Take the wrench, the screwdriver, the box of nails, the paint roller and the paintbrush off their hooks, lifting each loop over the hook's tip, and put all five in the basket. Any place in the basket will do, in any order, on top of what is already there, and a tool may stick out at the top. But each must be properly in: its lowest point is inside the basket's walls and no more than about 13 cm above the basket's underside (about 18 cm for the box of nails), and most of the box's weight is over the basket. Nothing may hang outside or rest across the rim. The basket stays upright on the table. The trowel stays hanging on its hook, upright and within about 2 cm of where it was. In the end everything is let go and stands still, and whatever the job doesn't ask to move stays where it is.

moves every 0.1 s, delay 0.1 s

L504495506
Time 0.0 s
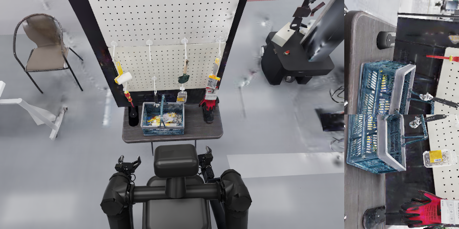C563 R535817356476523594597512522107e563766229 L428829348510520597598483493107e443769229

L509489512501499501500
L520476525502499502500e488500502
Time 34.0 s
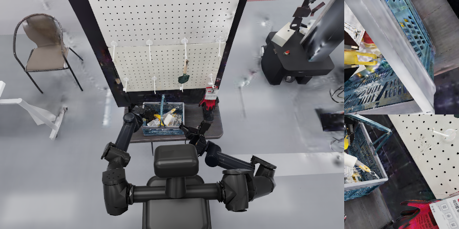C563 R520788382480545587587550495106e606759293 L466830418539586532540453579020e427760321

L500500500499500500521
L500500500500500500517
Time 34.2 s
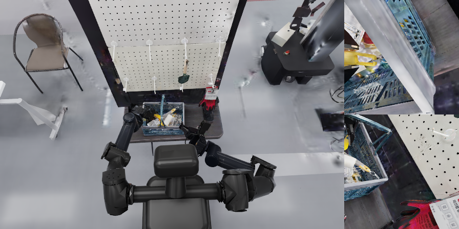C563 R520788382480545587587550495106e606759293 L466830418539586531540453579029e427760322

L500501499500500500505
hold
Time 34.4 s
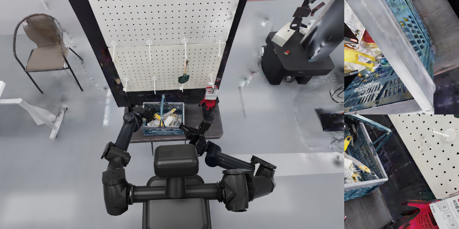C563 R520788382480545587587550495106e606759293 L466830418539586531540453579039e427760322

L499502499
hold
L497494496501500501500
L494488493502501502500
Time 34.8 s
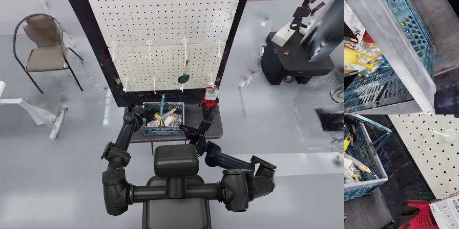C563 R520788382480545587587550495106e606759293 L466830417539587531540453579039e426760321

L488474486506502504500
L482463480508503506500
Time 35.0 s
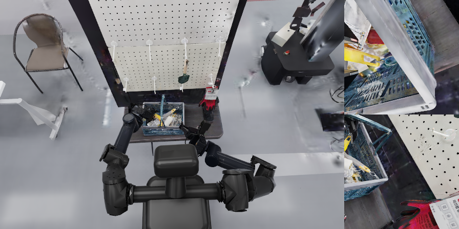C563 R520788382480545587587550495106e606759293 L465826416537587533542452577039e423762317

L479458472511505509516
L476458469514506512516
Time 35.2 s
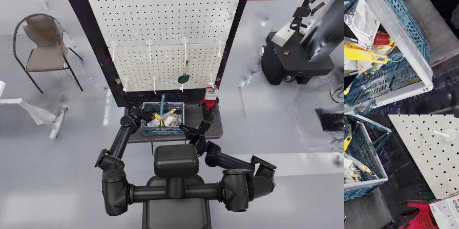C563 R520788382480545587587550495106e606759293 L462817411534586538547450573042e417765310

L477460467516507513531
L476461466516508514523
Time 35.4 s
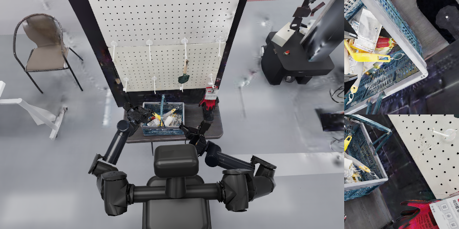C563 R520788382480545587587550495106e606759293 L457808405527585546555447565057e410766302

L478464467515507513532
L478467470514506512521
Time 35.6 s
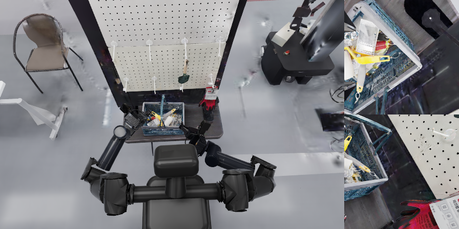C563 R520788382480545587587550495106e606759293 L453800399522581554564446555076e402765294

L483474474511506510523
L486479480509505508514
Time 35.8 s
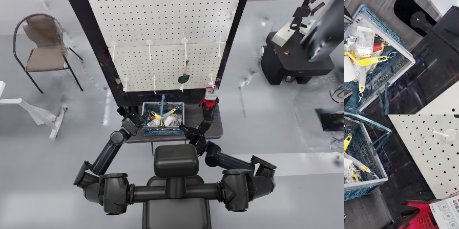C563 R520788382480545587587550495106e606759293 L450793393518578561570447548093e396763288

L490486487506503505511
L493491491504501503505
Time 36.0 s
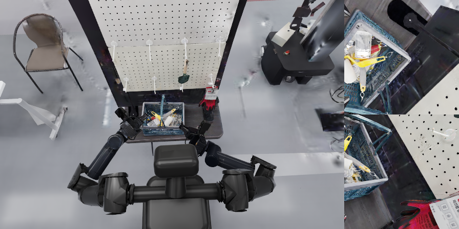C563 R520788382480545587587550495106e606759293 L447789389516575564574448542103e392760284

L496496496
L499499498
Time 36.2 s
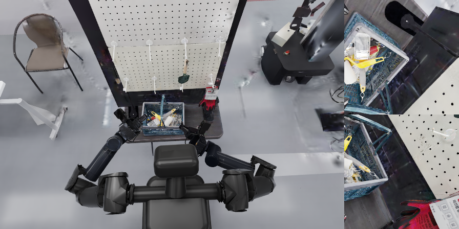C563 R520788382480545587587550495106e606759293 L446788388515574566576449541106e391759282

hold
L499498501
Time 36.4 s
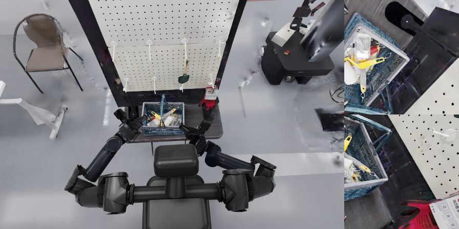C563 R520788382480545587587550495106e606759293 L446788387515574566576449541106e391759282

L499498501
L499498501
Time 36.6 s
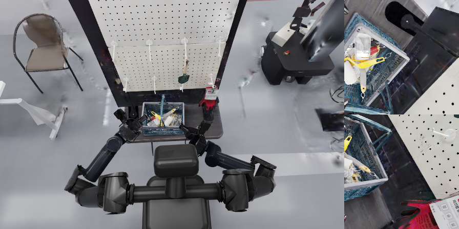C563 R520788382480545587587550495106e606759293 L446788387515574566576449541106e391759282

hold
hold
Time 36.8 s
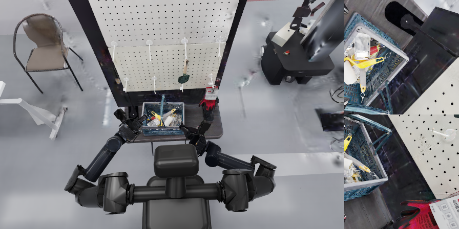C563 R520788382480545587587550495106e606759293 L446788388515574566576449541106e391759282

hold
hold
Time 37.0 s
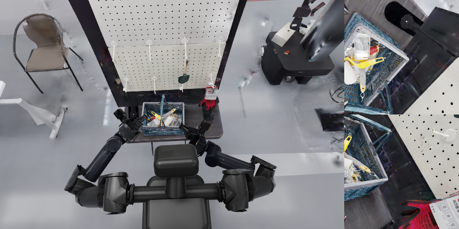C563 R520788382480545587587550495106e606759293 L446787388515574566576449541106e390759282

hold
hold
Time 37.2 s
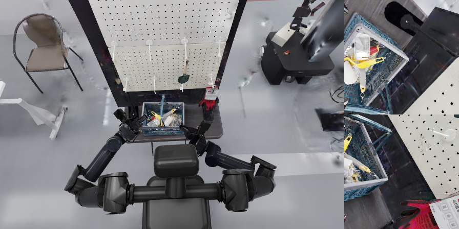C563 R520788382480545587587550495106e606759293 L446787388515574566576449541106e390759282

hold
hold
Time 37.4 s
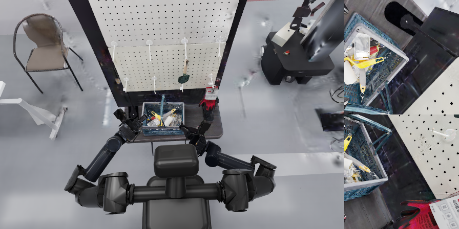C563 R520788382480545587587550495106e606759293 L446787388515574566576449541106e390759282

done
